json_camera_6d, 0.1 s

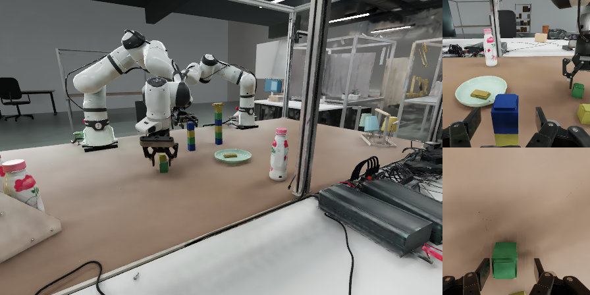R -254 70 977, -7 87 48, -99 -1 -14, 64. L -168 -115 1233, 49 51 -70, -86 15 -50, 76. Camera 386, 0 -96 -29
{"right": {"position": [-0.254, 0.070, 0.977], "rotation": [0.122, 0.484, -0.866, -0.990, -0.006, -0.142], "gripper": 0.064}, "left": {"position": [-0.168, -0.115, 1.233], "rotation": [0.152, -0.846, -0.512, -0.856, 0.146, -0.496], "gripper": 0.076}}

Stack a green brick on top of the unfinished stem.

{"right": {"position": [-0.246, 0.082, 0.979], "rotation": [0.123, 0.488, -0.864, -0.992, 0.038, -0.120], "gripper": 0.064}, "left": {"position": [-0.167, -0.114, 1.235], "rotation": [0.154, -0.839, -0.522, -0.853, 0.154, -0.500], "gripper": 0.076}}
